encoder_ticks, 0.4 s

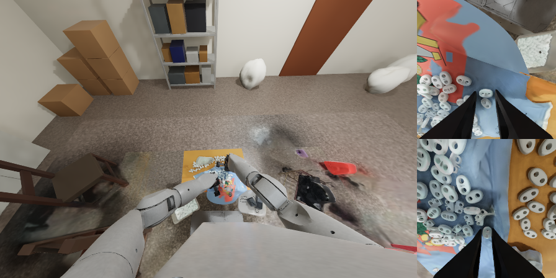R joints -29 0 42 18 44 -18 45, 504 -99 15, -7 0 -100, 99 -14 -7, 17. L joints 24 17 -79 -54 -64 -14 45, 372 37 16, -2 -4 -100, -35 94 -3, 31. Torso joints -170. Base. Camera 163 60 1072, 54 1 -84, 0 -100 -2
1718,2046,2525,2254,2549,1849,2558,17,2322,2246,1148,1432,1320,1888,2563,31,-170,0,0,2048

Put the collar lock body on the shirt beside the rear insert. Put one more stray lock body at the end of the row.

1714,2051,2525,2240,2548,1853,2553,15,2323,2242,1147,1438,1319,1887,2561,22,-170,0,0,2048
